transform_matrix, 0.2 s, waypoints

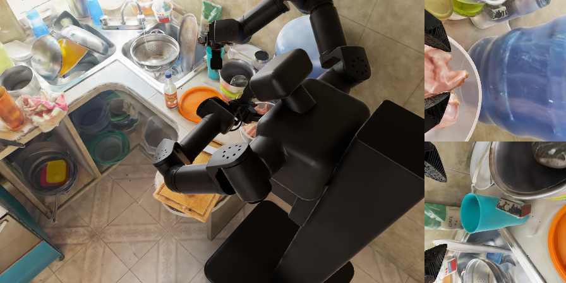R 612 -337 217, 47 -50 -73, 73 68 0, 90. L 265 -257 100, -7 -81 -58, -99 11 -2, 63. Camera -212 580 1222, 39 -42 -82, -74 -68 0
right matrix: -0.497 0.729 0.470 0.612 0.533 0.684 -0.498 -0.337 -0.685 0.003 -0.729 0.217; gripper: 0.090
left matrix: -0.081 -0.994 -0.073 0.265 -0.578 0.107 -0.809 -0.257 0.812 -0.024 -0.583 0.100; gripper: 0.063

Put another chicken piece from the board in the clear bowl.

right matrix: -0.498 0.729 0.470 0.612 0.533 0.685 -0.497 -0.337 -0.684 0.003 -0.729 0.217
left matrix: -0.070 -0.994 -0.079 0.262 -0.575 0.105 -0.811 -0.261 0.815 -0.011 -0.579 0.096; gripper: 0.022
